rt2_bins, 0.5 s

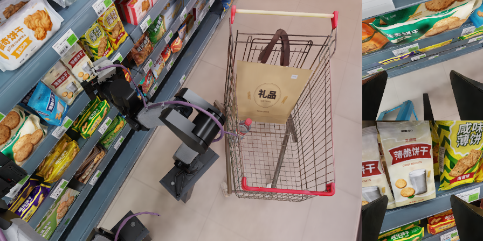R 418 -146 95, 99 -5 9, -5 -100 -1, 87. L 271 225 181, 81 -1 -58, -1 -100 1, 87. Camera -125 2 744, 30 -31 -90, -72 -70 1

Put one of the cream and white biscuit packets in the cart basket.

0 130 130 127 128 127 128 0 128 128 128 128 128 128 0
